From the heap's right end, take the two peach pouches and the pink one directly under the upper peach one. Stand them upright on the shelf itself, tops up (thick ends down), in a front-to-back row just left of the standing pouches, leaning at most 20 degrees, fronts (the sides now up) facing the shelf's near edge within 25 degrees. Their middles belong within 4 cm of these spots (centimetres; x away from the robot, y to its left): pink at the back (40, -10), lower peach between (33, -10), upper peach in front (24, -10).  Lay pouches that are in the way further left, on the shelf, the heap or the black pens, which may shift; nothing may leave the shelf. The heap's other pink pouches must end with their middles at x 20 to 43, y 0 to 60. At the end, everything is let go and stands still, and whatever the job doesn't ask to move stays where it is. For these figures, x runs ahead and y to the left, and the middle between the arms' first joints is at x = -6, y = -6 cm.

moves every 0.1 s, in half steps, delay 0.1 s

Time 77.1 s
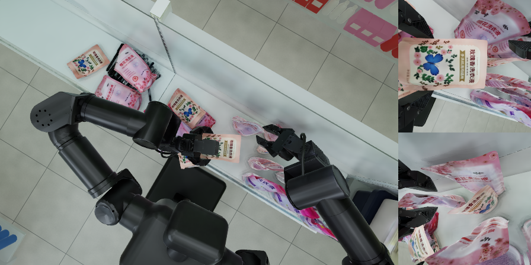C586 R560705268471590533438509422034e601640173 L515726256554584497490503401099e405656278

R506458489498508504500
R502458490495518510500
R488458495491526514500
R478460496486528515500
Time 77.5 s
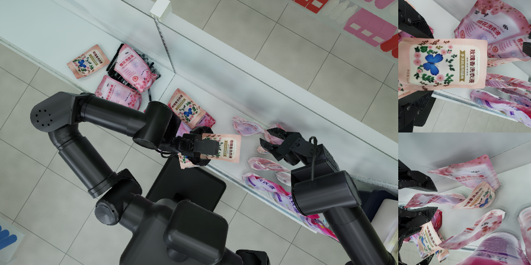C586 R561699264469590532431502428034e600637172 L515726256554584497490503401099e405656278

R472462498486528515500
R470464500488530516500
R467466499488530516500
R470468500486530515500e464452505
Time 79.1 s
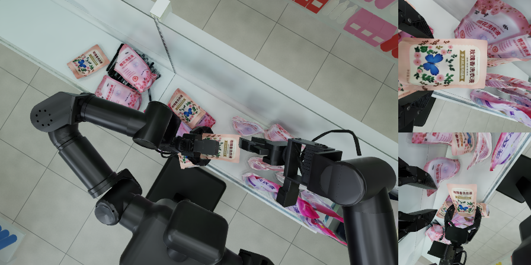C586 R539682260455585527411454496045e577614175 L515726256554584497490503401099e405656278

hold
hold
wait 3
L506500500500500494490
L508498501499500490490
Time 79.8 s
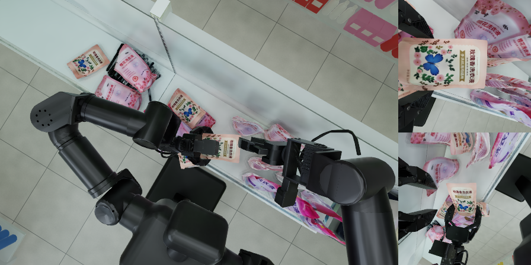C586 R539682260456586527411455498045e576613175 L515726256554584498490504401099e404657278

L514496501495498483490
L521494506494498476490
L521494506493498471490
L521494506492498470490
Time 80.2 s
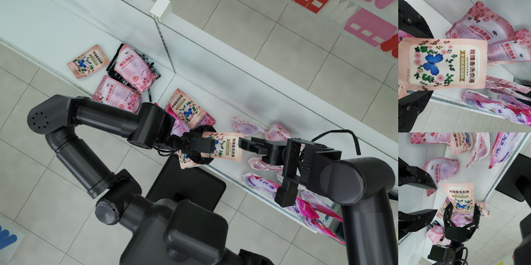C586 R539682260456586527411455498045e576613175 L520724257566575497490504401099e398662276

L514498504493496477490
L513500502491496478490
L520494504492498473490
L512500505493498477490
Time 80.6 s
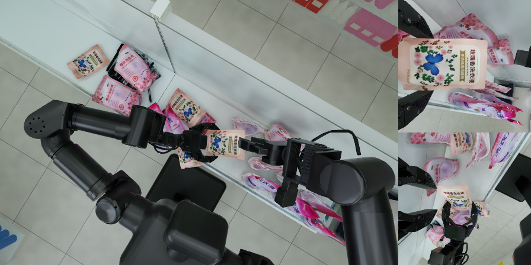C586 R539682260456586527411455498045e576613175 L524721259580560496492503400099e390670271

L511500504491498478490
L518494505492498473490
L512500505491496478490
L512502508490496477490
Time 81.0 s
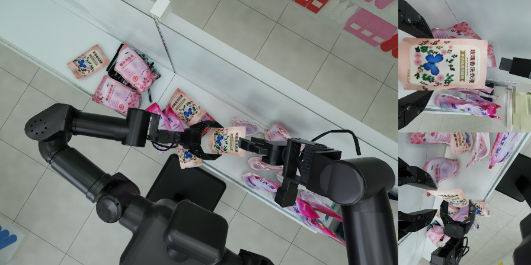C586 R539682260456586527411455498045e576613175 L528718261590543495494501400099e386675267

L521490511492498467490
L516498512490498471490
L511506506491498478490
L514492495495500488490
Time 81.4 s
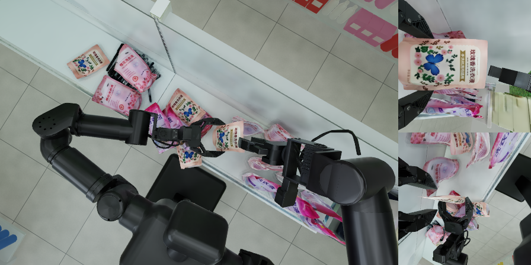C586 R539682260456586527411455498045e576613175 L532714263597522495495499400099e386679267

L516480488
L521462484
L524454484
L522454483
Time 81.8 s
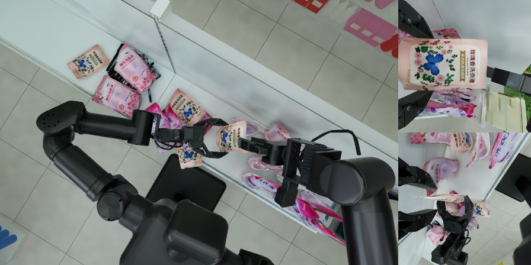C586 R539682260456586527411455498045e576613175 L535710262598520495496497400099e388679269

L522454483
L514470488
L506488495
hold
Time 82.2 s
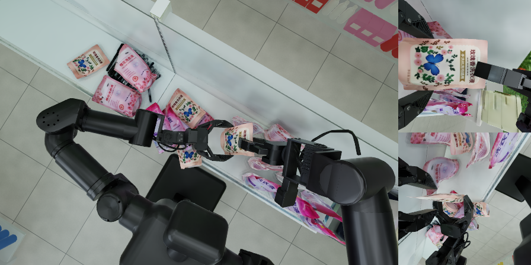C586 R539682260456586527411455498045e576613175 L538704260598519495495497400099e390677271

hold
R500500500500500500460
R500500500500500500460
R500500500500500500465
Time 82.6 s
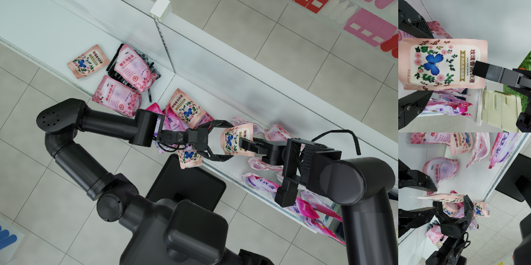C586 R539682260456586527411455498027e576613175 L538704260598519495495497400099e390677271

R494498500501500502484
R496498501501498502486
R496498501501498502486
R494498500501500502486
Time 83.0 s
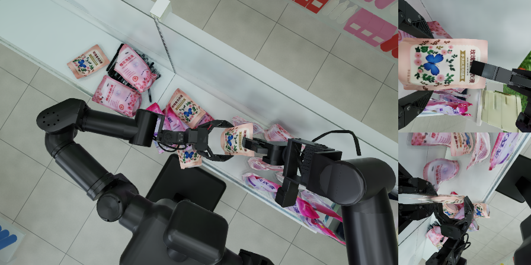C586 R540682260457586527411455498015e576613175 L538704260598519495495497400099e391677271

R496498498
hold
hold
hold
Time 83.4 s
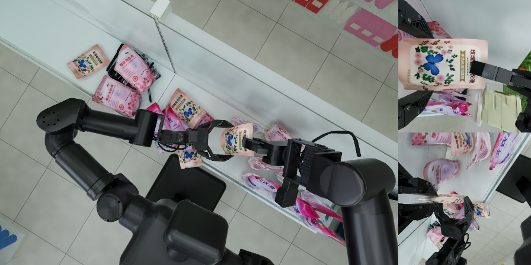C586 R540682260457586528410455498015e576613175 L538704260598519495495497400099e391677271

hold
hold
L499500498498500501514
L499500498498500501505
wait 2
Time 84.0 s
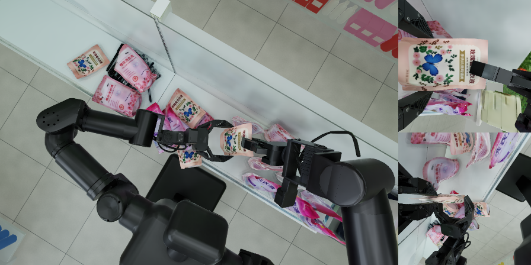C586 R539682260456585527411455498015e576613175 L538704259598519494495496400102e391677271

R504500502
R504500502
hold
L490498501
L480496502
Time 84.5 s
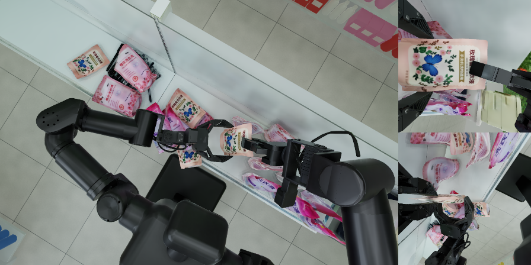C586 R539682260456585527411455498015e576613175 L538704260598519494495497400103e390677271

L473494503
L473494503
L476488503
L478482506
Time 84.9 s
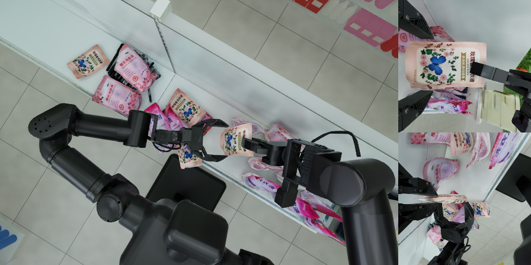C586 R539682260456586528411455498015e576613175 L533703260598520494495496400103e384677266

L467468513
L455458521
L440442532510502502500
L431436537518506505500
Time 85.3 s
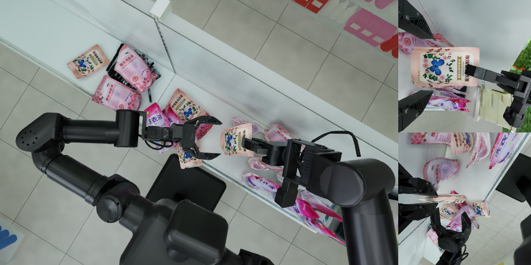C586 R539682260456585528411455498015e576613175 L525697262597521493493496400103e377677257

L428428545527508506500
L428428548531510508500
L428428548532512509500
L428428548531512510500
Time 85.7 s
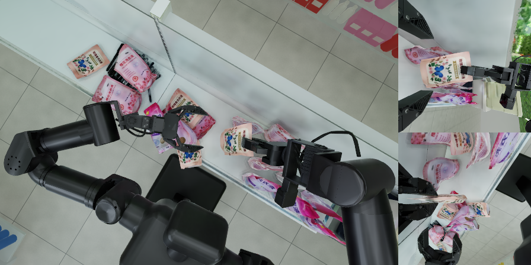C586 R539682260456586528411455498015e576613175 L511685268595530488483512402103e371678246

L429430547531512510500
L429430544529512509500
L429432541529512509500
L429434541529512509500
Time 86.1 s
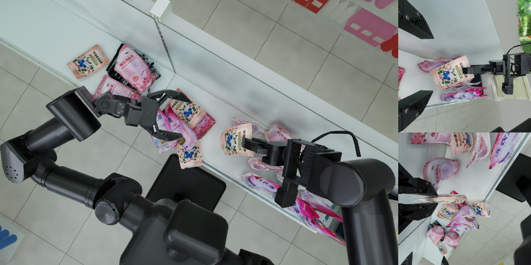C586 R539682260456586528411455498015e576613175 L496673277590540485471530409103e370678245

L443444535524510509500
L456454528519508507500
L479474513511506504500
L495490504
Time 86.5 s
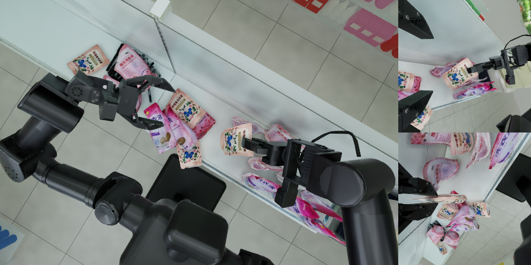C586 R539682260456586528411455498015e576613175 L485663283587548486463542417103e371676247

hold
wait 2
R503508500500492497490
R507516502503482495490
R503522503505476493490
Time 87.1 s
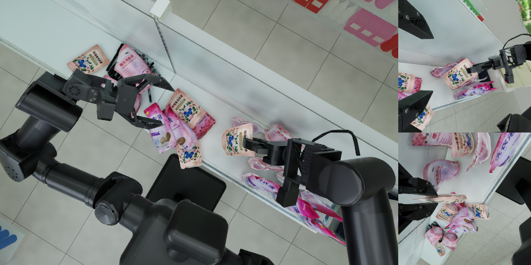C586 R541683260457587526410457494015e577614176 L484663283586548486463542417103e371676247

R500524503506472492490
R494516502505480496490
R494516502505480496490
R501522502506474492490
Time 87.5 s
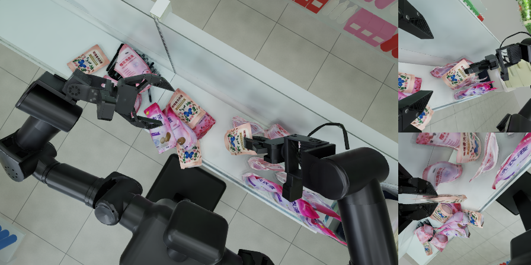C586 R542687261459588523409463478015e582619180 L484663283586548486463542418103e371676247

R496518498505478496490e505510512
R493520498503478497490e501504507
R503526500505474490490
R497520500503480492490
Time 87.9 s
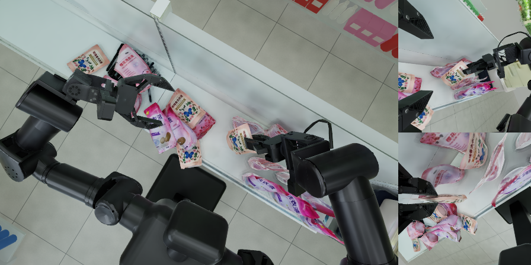C586 R544692261460590520412470462015e584622182 L484663283586548486463542418103e371676247

R490520498503480495490
R497524500506474492490
R495522497505478493490e502502499
R493520498505478493490e497496497
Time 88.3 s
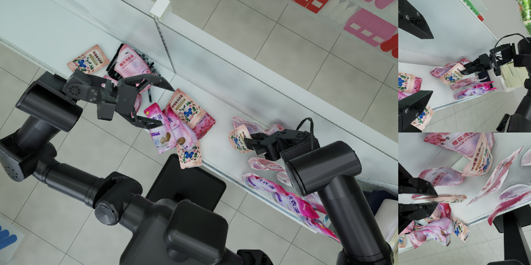C586 R544696261463591517418476448015e586625184 L484663283586548486463542418103e371676247

R504526499506476489490
R502524496503480492490
R496524495503478495490
R497526500506474492490
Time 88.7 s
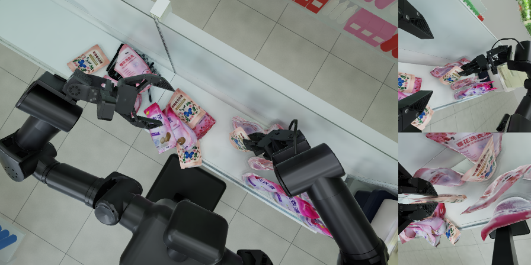C586 R545701261466593515425483436015e586626184 L484663283586548486463542418103e371676247

R496522495503480495490
R495522497503478492490
R497526500506474489490
R493522495503480495490
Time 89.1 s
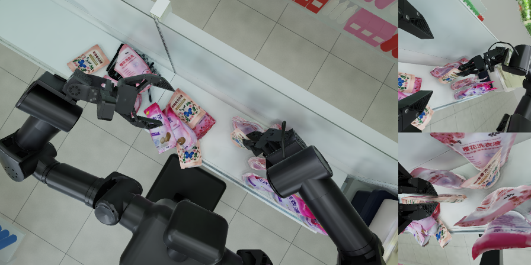C586 R545705262470594513436491424015e588627184 L484663283586548486463542418103e371676247

R496522495503480495490
R502528499505474490490
R498526494503480492490
R499528493500492497490
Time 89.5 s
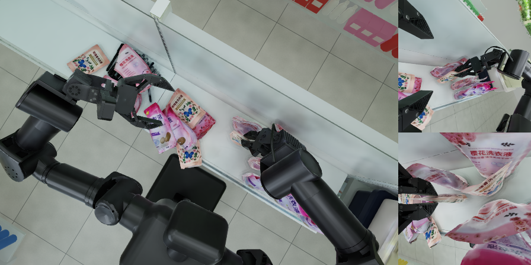C586 R545709262473596512449497414015e589629184 L484663283586548486463542418103e371676247

R502530496
R503536497
R502526496
R502518496
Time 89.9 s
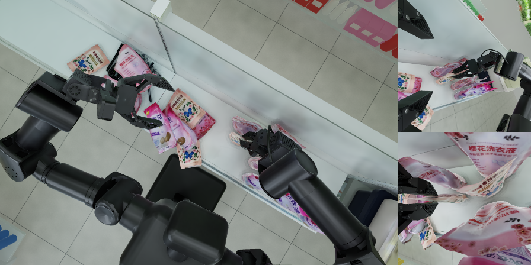C586 R545714262474596512450498413015e590630185 L484663283586548486463542418103e371676247

R500516497
R500514497499500498520
R502510496499500498520
R502506496499500498517
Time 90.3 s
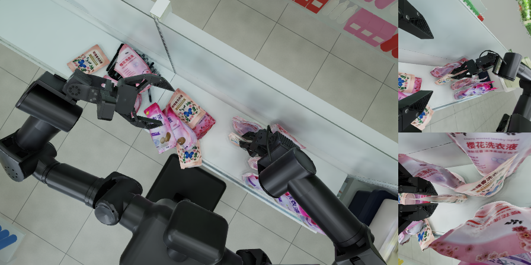C586 R545716262474596513450498413022e590631185 L484663283586548486463542418103e371676247

R502506496497500500507
R502506496
R502506496
R500504497
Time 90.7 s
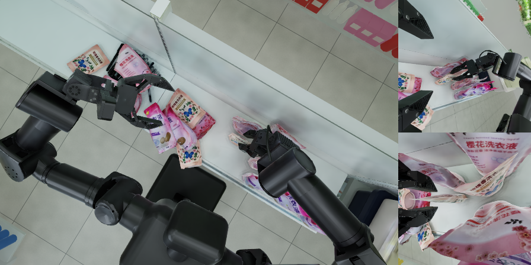C586 R545717262474596512450497413034e590631185 L484663283586548486463542418103e371676247

hold
R502498499
R503492497
R506482498
R510472499
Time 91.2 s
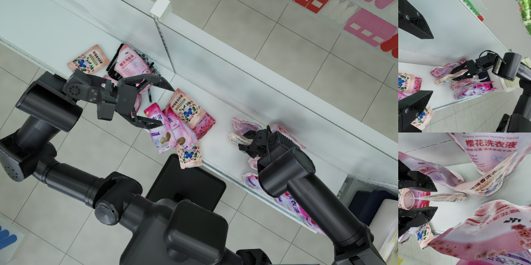C586 R545716261474596511451496413034e590631185 L484663283586548486463542418103e371676247

R513462499
R513456499
R507454499500514503500
R503454500498528507500
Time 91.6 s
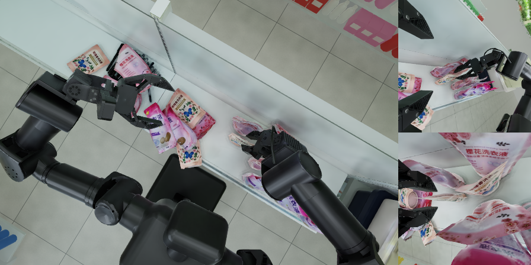C586 R547710260473596510449495414034e589628183 L484663283586548486463542418103e371676247

R494450502498534507500
R490450504497536508500
R487450503497536508500
R487450503497536508500
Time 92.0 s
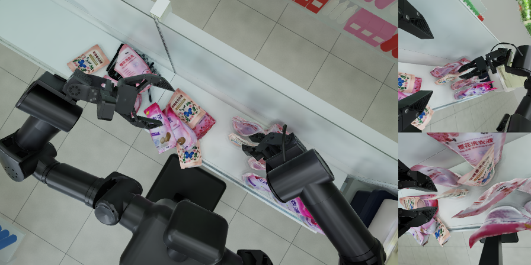C586 R546702258471595513429488430034e587625182 L484663283586548486463542418103e371676247

R484450503497536508500
R490456504495536507500
R494458502494536505512e451452484
R493458501494538505512e443446478
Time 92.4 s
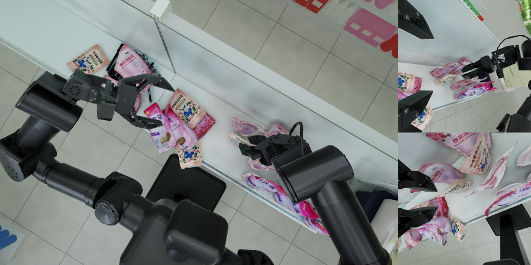C586 R541694258468593516415479451035e581620181 L484663283586548486463542418103e371676247

R495456504495540504509
R495456504497538505500
R497458503497538505500
R497458503495538504500
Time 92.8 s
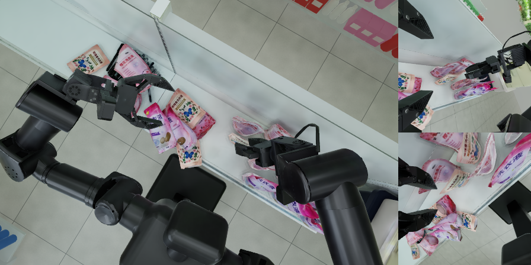C586 R538686257467592520407471477045e571611178 L484663283586548486463542418103e371676247

R500466503497532503500
R501472502498526501500
R503484500500514500500
R504494502
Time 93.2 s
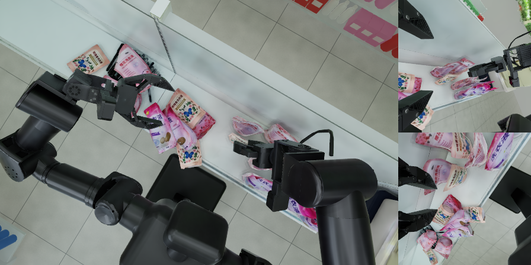C586 R536680257468592524405468497045e561605175 L484663283586548486463542418103e371676247

hold
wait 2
L496504514498496501500e501500502
L486516550495488504500e503498503
L466534597492476509500e502498506
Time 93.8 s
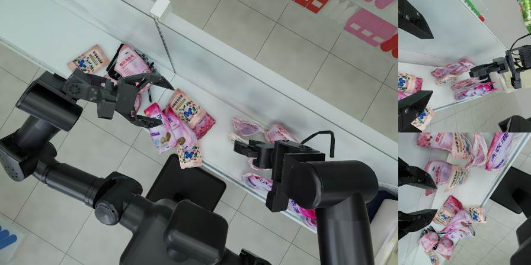C586 R536680258469592525405468497045e560605174 L484663285586549487464542417103e371676247

L442560639488466513500e504498507
L416586668483456517500e505498509
L384618683477448525500e506498510
L348646679475442532500e506498513
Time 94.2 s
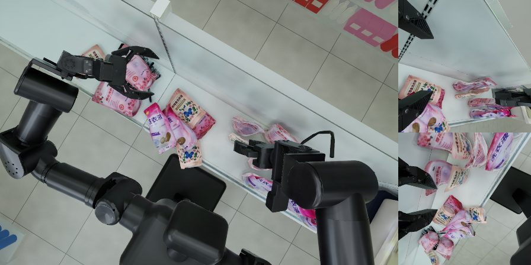C586 R536680258469592525405468497045e560605174 L469677315581558506484532407103e372675249

L315666663472438538500e508498512
L286678633470438542500e508500512
L264680596467440545500e508502512
L254668554469442546500e508502512
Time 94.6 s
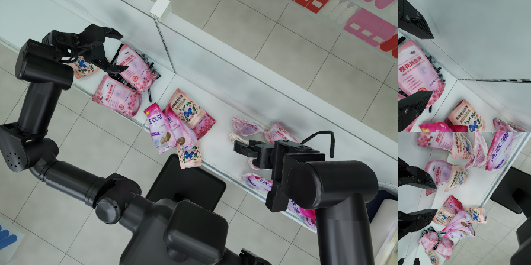C586 R536680258469592525405468497045e560605174 L429710347554581524520515403103e373675251

L259644517472446546500e505502509
L281616488473454542500e505502509
L316588473476462537500e505504509
L362558470483472529500e504502507
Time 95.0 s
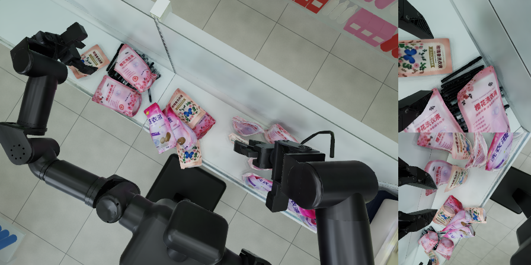C586 R536680258469592525405468497045e560605174 L382736350517597520550510414103e374676253

L419532478489484518500e504502505
L468512491495494507500e503500503
L496504498
hold
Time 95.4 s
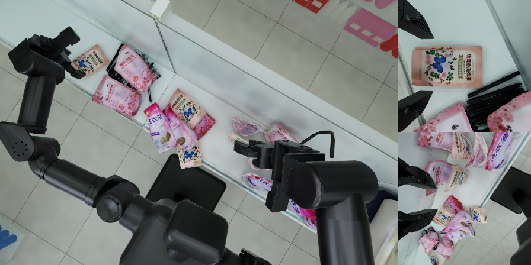C586 R536680258469592525405468497045e560605174 L367742347504599515557510419103e375676254

hold
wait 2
L498508501
L496518498504500502500
L493524495505500503500
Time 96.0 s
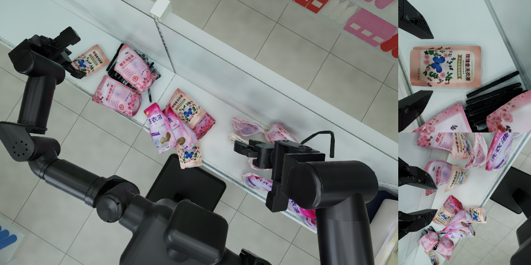C586 R536680258469592525405468497045e560605174 L368743347504599516557511419103e375676254

L493526492503500503500
L495526494503500503500
L496526495504500505500
L493522498500500500500
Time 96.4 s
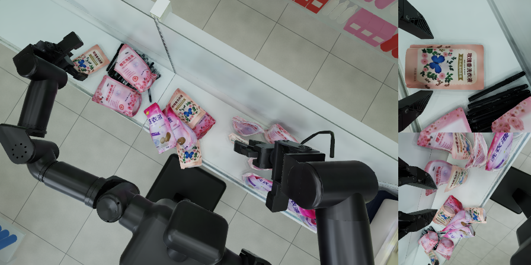C586 R536680258469592525405468497045e560605174 L367748347502598520557515419103e374677252

L491516502493500495500
L492512499488498492500
L497512497486496491500
L499514496486496491500
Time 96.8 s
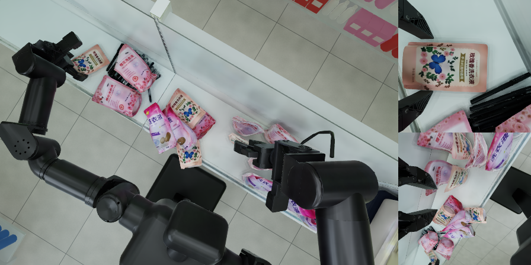C586 R536680258469592525405468497045e560605174 L366750347506599515558509419103e375677254

L499514496485498492500
L499508498492498497460
L498504501497498500460
L497502500500500500460
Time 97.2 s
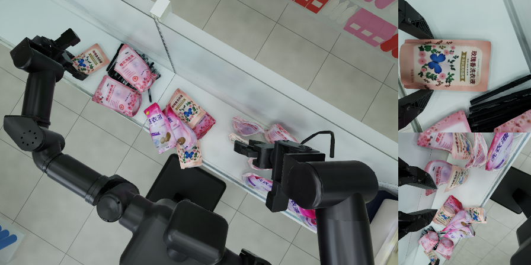C586 R536680258469592525405468497045e560605174 L366752347511599508559500419097e379676259

L499502498498500501460
L499502498498500501460
L497502497498500501460
L499494496
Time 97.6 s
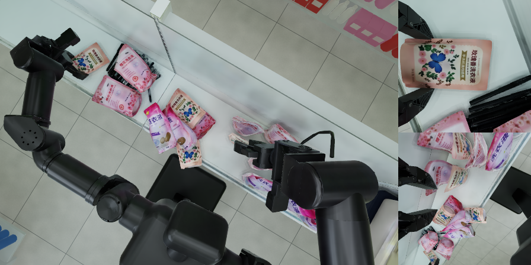C586 R536680258469592525405468497045e560605174 L366752347510599508559500419094e379676260

L499486496
L506466492
L513446491
L523432487
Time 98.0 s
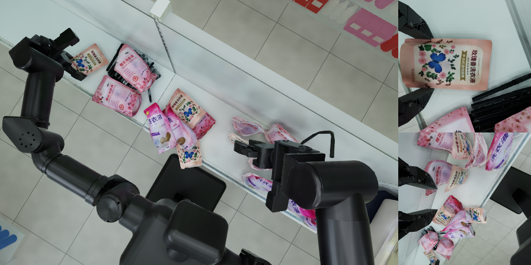C586 R536680258469592525405468497045e560605174 L366748345509599506559500420094e378676258

L527428482
L532426479516504494490
L535426477526508490490
L530428471533510489490
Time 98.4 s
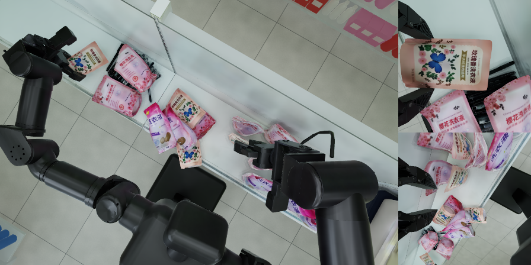C586 R536680258469592525405468497045e560605174 L372736340511599511558503418094e373677250

L530428471538512488490
L530430468539512487490
L530428468539512487490
L533430468539512487490
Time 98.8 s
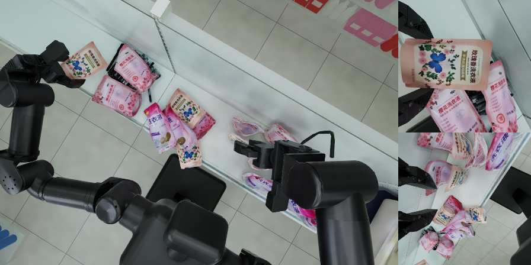C586 R536680258469592525405468497045e560605174 L379723334521592533551519416094e366682231

L533430468539512487490
L533430465538510488490
L533430465540510488490
L529440472533510489490
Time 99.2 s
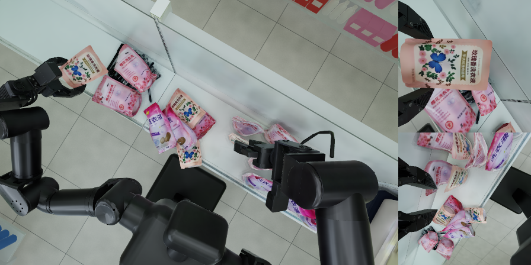C586 R536680258469592525405468497045e560605174 L386710327532579553545536419094e365692216

L520452477526506490490
L509470489516502497490
L502486496507500499490
L498492501
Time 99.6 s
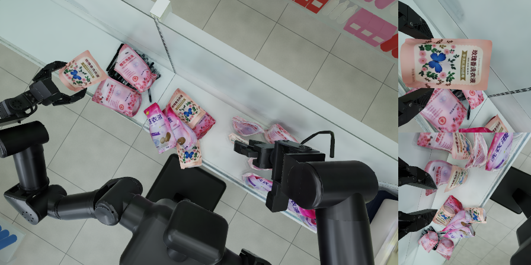C586 R536680258469592525405468497045e560605174 L390704323538569562544545422094e367699208

L498492501
L498492501
L498492501
L498494501
